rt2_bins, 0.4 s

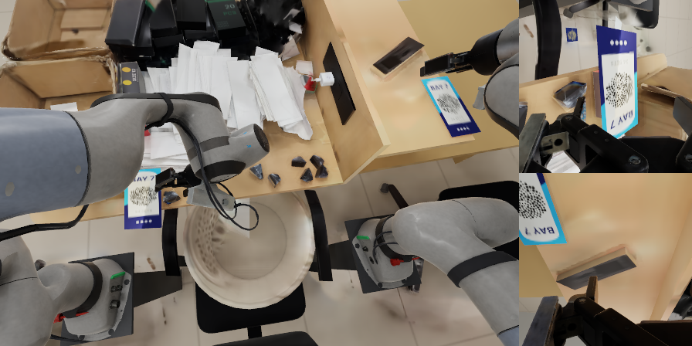R 349 -507 395, 48 -1 -87, -1 100 -2, 88. L 213 193 142, -8 76 -65, 5 65 76, 88. Camera -12 0 852, 33 -9 -94, -15 -99 5

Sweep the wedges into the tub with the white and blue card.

0 128 128 128 128 128 128 0 122 125 123 135 123 125 0
